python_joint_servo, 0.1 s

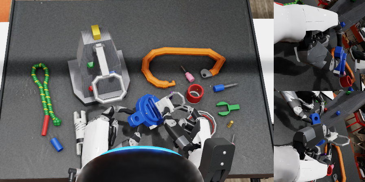R joints 7 -27 33 -25 41 5 -46, 303 -74 129, 78 62 2, 55 -68 -48, 9, tips 5 89 179, -5 116 176, -14 82 116, -32 84 115, -51 89 116. L joints 8 2 -16 13 33 -27 24, 287 -7 99, 55 -83 -9, -81 -50 -31, 25, tips -2 -78 183, -12 -121 179, -21 -81 116, -38 -83 114, -56 -87 113. Camera 2 17 861, 42 -3 -91, -1 -100 3
right.servo_j([0.128, -0.475, 0.578, -0.444, 0.708, 0.091, -0.805])
right.gripper.move(0.009)
right.move_thumb(0.005, 0.089, 0.179)
right.move_index(-0.005, 0.116, 0.176)
right.move_middle(-0.014, 0.082, 0.116)
right.move_ring(-0.032, 0.084, 0.115)
right.move_little(-0.051, 0.089, 0.116)
left.servo_j([0.147, 0.034, -0.275, 0.229, 0.575, -0.468, 0.414])
left.gripper.move(0.025)
left.move_thumb(-0.002, -0.078, 0.183)
left.move_index(-0.012, -0.121, 0.179)
left.move_middle(-0.021, -0.081, 0.116)
left.move_ring(-0.038, -0.083, 0.114)
left.move_little(-0.056, -0.087, 0.113)

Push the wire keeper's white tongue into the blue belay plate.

right.gripper.move(0.000)
right.move_thumb(0.005, 0.088, 0.179)
right.move_index(-0.005, 0.115, 0.176)
left.servo_j([0.150, 0.029, -0.287, 0.231, 0.582, -0.476, 0.417])
left.gripper.move(0.000)
left.move_thumb(-0.002, -0.077, 0.183)
left.move_index(-0.012, -0.120, 0.178)
